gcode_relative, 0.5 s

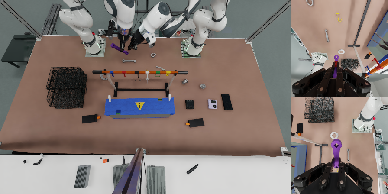R 257 -153 329, 0 -26 -97, -100 0 0, 18. L 261 -91 349, -1 -59 -81, 100 1 -2, 11. Camera 868 27 1050, -31 0 -95, -1 100 0

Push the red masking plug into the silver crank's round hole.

T1 G91 G1 X-0.1 Y-1.1 Z0.3 A-0.2 B-0.2 C-0.1 S0.0
T2 G91 G1 X-0.1 Y-0.3 Z-1.4 A0.0 B0.0 C0.0 S0.0
